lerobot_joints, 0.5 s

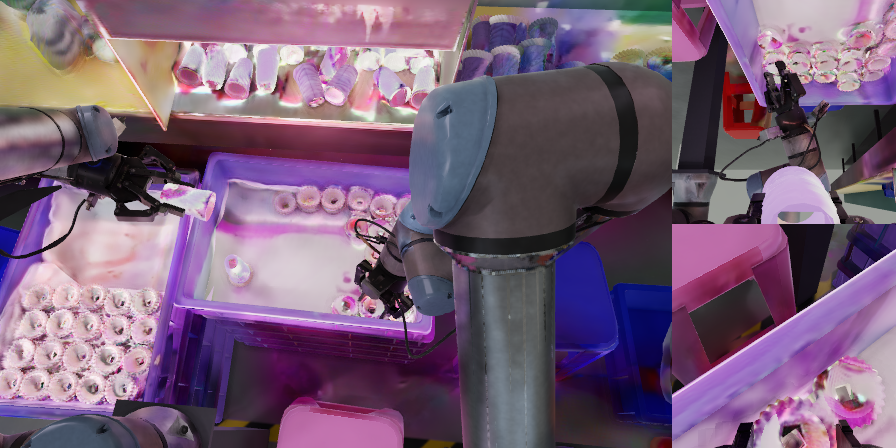R joints 102 -39 127 -163 -73 49, 322 -18 -230, -30 24 -93, 62 78 0, 57. L joints 106 -65 116 -94 -149 143, 404 324 82, -13 -93 -34, 99 -14 0, 42. Camera 72 3 751, 41 7 -91, 9 -100 -4
{"right_j1.pos": 102.4, "right_j2.pos": -38.8, "right_j3.pos": 127.0, "right_j4.pos": -163.5, "right_j5.pos": -72.6, "right_j6.pos": 49.3, "right_grip.pos": 65, "left_j1.pos": 106.0, "left_j2.pos": -65.0, "left_j3.pos": 116.0, "left_j4.pos": -93.5, "left_j5.pos": -149.1, "left_j6.pos": 142.5, "left_grip.pos": 48}

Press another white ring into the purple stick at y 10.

{"right_j1.pos": 102.5, "right_j2.pos": -51.8, "right_j3.pos": 128.6, "right_j4.pos": -153.2, "right_j5.pos": -72.6, "right_j6.pos": 48.4, "right_grip.pos": 20, "left_j1.pos": 106.0, "left_j2.pos": -65.0, "left_j3.pos": 116.0, "left_j4.pos": -93.5, "left_j5.pos": -149.1, "left_j6.pos": 142.5, "left_grip.pos": 2}
